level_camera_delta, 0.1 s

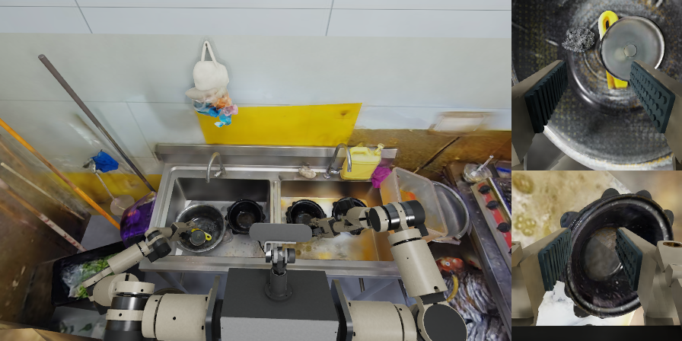R 258 1321 545, -38 87 32, -36 -45 82, 36. L -336 1391 565, 33 87 37, -58 50 -64, 50. Camera 1269, -1 83 56, 100 1 0

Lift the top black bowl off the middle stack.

R543517492496511489501 L500500500500500500501
